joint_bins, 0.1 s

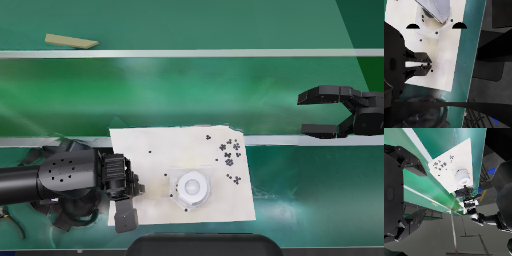R joints 23 -81 -26 -98 -13 -65 51, 370 -246 303, 23 83 -50, 27 44 86, 108. L joints -87 69 -115 -144 -26 1 -77, 215 189 34, 1 0 -100, -18 98 0, 9. Camera 153 2 762, 37 0 -93, 0 -100 0

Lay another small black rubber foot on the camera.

128 128 128 128 128 128 128 255 125 125 131 125 135 131 123 11
